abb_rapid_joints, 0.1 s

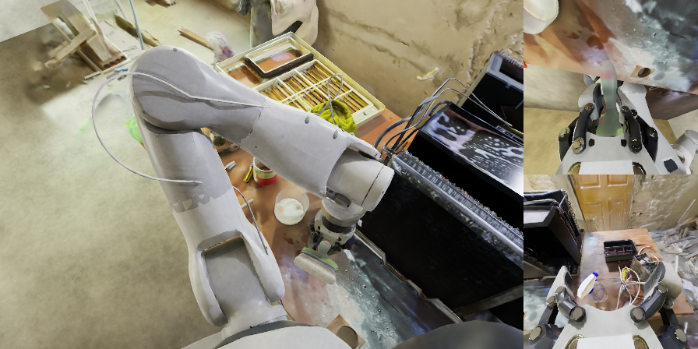R joints -57 -30 107 -122 -17 11 78, 457 -349 401, 93 26 -27, 26 -96 -1, 126. L joints 82 40 -82 -139 -83 54 -42, 207 291 169, -9 -7 -99, 59 -81 0, 23. Camera -22 79 865, 20 52 -83, 93 -36 0
T_ROB_R: MoveAbsJ [-57.0,-29.7,106.9,-121.7,-17.3,10.5,78.0], vmax, fine, tool0;
T_ROB_R: g_MoveTo 126.2;
T_ROB_L: MoveAbsJ [82.0,40.3,-82.1,-139.0,-83.3,53.6,-42.0], vmax, fine, tool0;
T_ROB_L: g_MoveTo 22.7;

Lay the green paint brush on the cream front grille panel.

T_ROB_L: MoveAbsJ [78.2,47.6,-74.5,-138.9,-79.0,44.0,-48.6], vmax, fine, tool0;
T_ROB_L: g_MoveTo 0.0;
